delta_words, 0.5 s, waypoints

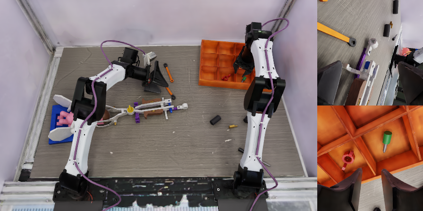R 364 884 673, 13 96 24, 84 2 -55, 32. L 1 893 601, 92 38 -4, 36 -90 -24, 89. Camera 962, -1 87 49, 100 2 0

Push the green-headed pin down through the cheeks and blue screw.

R right 13 down 13 near 10 tipnear 3 cw 2 tipleft 3 open 1 L open 1
